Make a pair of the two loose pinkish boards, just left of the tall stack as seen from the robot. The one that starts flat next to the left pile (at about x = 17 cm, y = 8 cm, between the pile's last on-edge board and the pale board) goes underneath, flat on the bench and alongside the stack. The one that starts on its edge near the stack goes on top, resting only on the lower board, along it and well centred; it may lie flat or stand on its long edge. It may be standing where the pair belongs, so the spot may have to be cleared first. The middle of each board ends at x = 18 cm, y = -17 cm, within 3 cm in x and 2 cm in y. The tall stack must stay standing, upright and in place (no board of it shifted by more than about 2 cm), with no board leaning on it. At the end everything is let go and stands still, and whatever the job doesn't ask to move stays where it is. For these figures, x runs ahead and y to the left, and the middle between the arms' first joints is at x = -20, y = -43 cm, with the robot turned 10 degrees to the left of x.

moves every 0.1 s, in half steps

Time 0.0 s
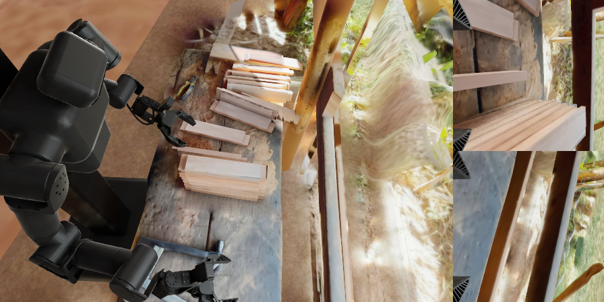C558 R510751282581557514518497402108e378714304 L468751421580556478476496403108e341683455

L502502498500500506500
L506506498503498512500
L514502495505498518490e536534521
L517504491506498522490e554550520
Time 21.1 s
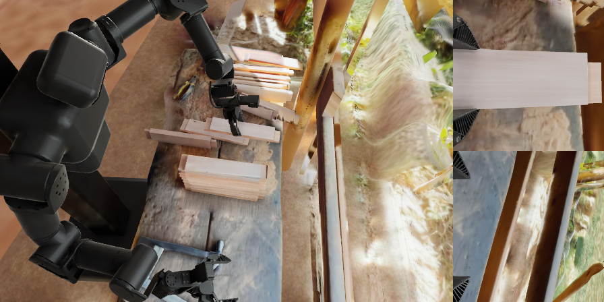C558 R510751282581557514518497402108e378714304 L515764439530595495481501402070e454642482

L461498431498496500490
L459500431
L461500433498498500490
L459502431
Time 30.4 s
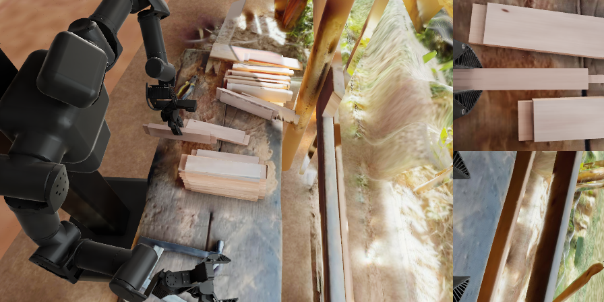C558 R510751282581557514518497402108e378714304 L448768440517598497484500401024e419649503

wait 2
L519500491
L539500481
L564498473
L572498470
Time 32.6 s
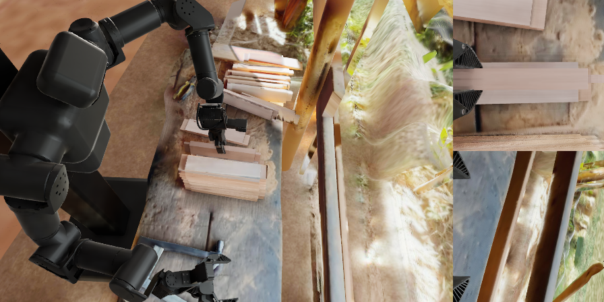C558 R510751282581557514518497402108e378714304 L497768416517599497485500401024e462645472

L533502485
L525502488
L519502493
L514506497
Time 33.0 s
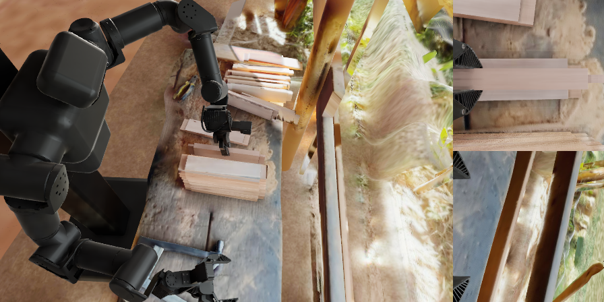C558 R510751282581557514518497402108e378714304 L501769414517599497485500401024e464645469

L508510497
L506512498
L508512497
L512512499
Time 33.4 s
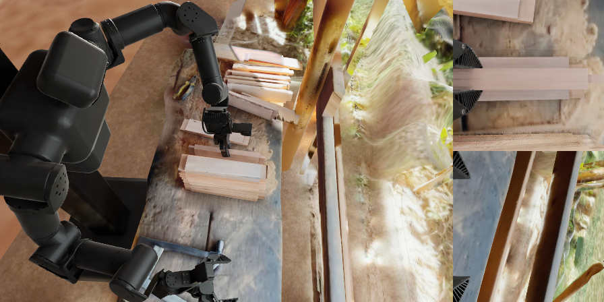C558 R510751282581557514518497402108e378714304 L501772413516599497485500401024e465647467

L508506499500498498521
L508500499500498498521
L506500500500498500519
L502500500500500500508
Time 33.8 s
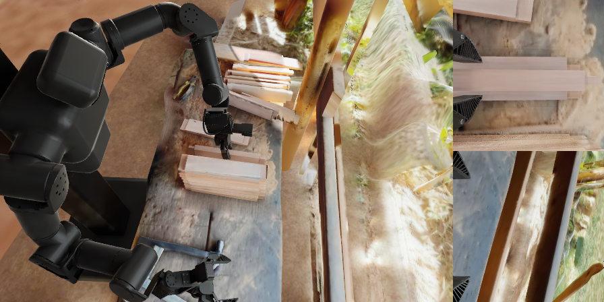C558 R510751282581557514518497402108e378714304 L502772413517599497486500401043e465647467

hold
hold
hold
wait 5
L500482500
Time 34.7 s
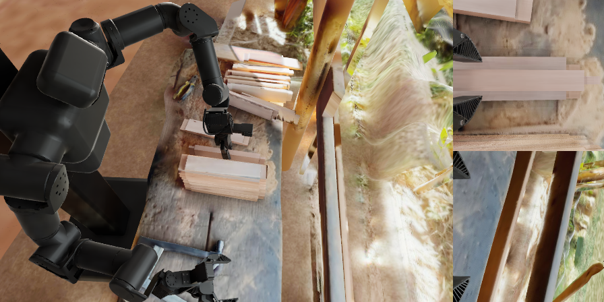C558 R510751282581557514518497402108e378714304 L502772413517598498486500401043e465647467

L500462500
L500434500500500500509
L498416502500500500509
L481410515498500500523
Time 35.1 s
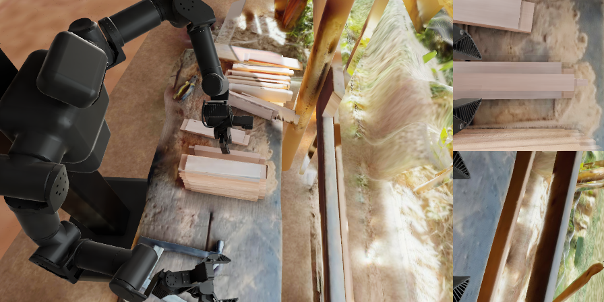C558 R510751282581557514518497402108e378714304 L501759414517599498486500401052e462640472

L464414529498500498519
L455430536500500500525
L456440531500502500517
L475466518500500500511
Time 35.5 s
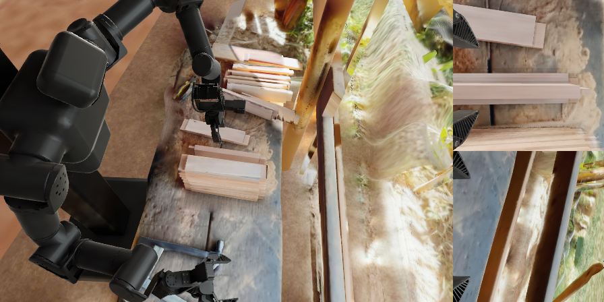C558 R510751282581557514518497402108e378714304 L494746420517598497486500401078e453634483

L492488505
hold
hold
hold
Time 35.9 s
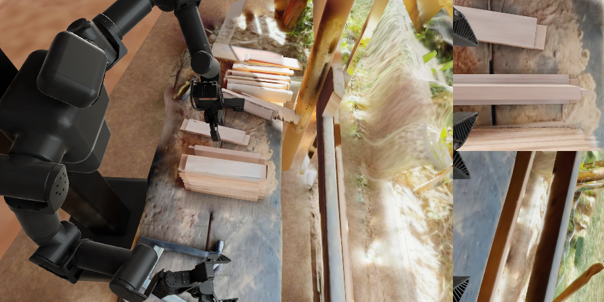C558 R510751282581557514518497402108e378714304 L494745421517598497486500401080e452633484

hold
hold
hold
hold
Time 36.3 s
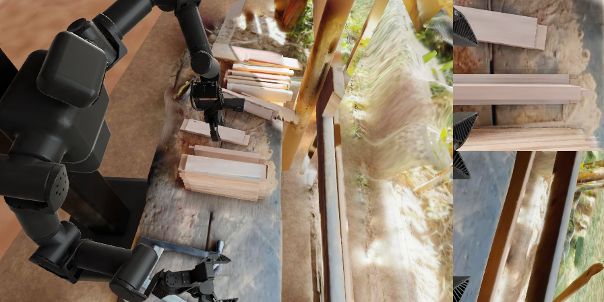C558 R510751282581557514518497402108e378714304 L493745421517598498486500401080e452633484

hold
hold
hold
hold
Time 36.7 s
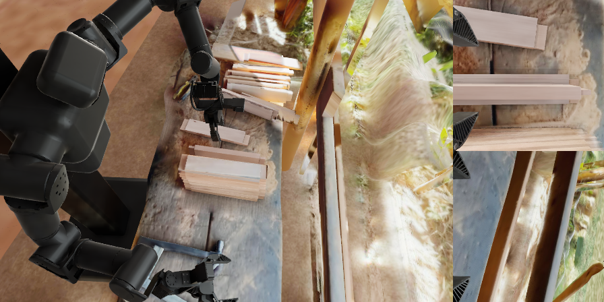C558 R510751282581557514518497402108e378714304 L493745421517598498486500401080e452633484

done
